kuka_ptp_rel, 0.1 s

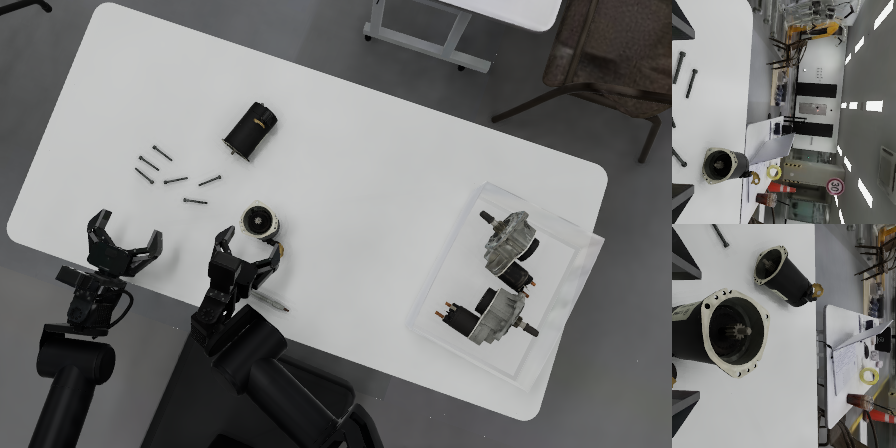R joints -26 -7 73 -85 -55 7 -70, 447 84 88, 85 -2 -53, -2 -100 0, 88. L joints 26 1 12 -93 12 -20 -15, 405 318 106, 100 -1 -4, -1 -100 8, 107. Camera 430 -98 1156, 9 4 -99, 36 -93 0

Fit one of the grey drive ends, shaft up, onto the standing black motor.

R: PTP_REL {A1 0.24, A2 -3.51, A3 -0.27, A4 -5.66, A5 -1.28, A6 1.39, A7 -1.47}
R: GRIP(87.7)
